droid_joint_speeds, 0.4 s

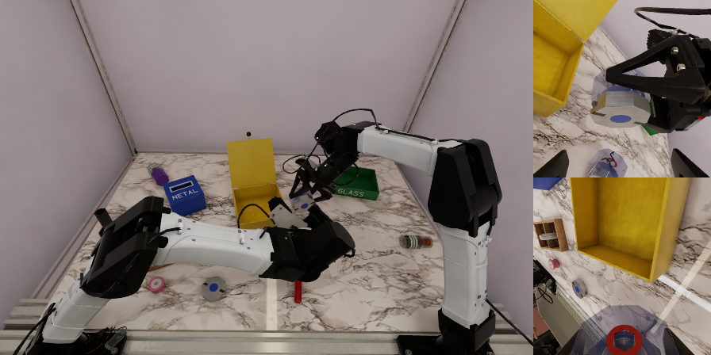R joints 29 119 103 -62 -38 15, 344 -102 139, -14 62 -77, 24 -74 -63, 61. L joints -78 132 103 -12 -63 -92, 264 -106 152, 95 -14 -28, 14 -62 77, 78. Camera -163 4 643, 76 -1 -65, 0 -100 2

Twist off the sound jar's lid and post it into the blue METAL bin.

[0.00, 0.00, -0.01, 0.02, 0.00, 0.01, 0.79, 0.11, 0.08, 0.02, 0.26, 0.09, 0.20, 0.18]
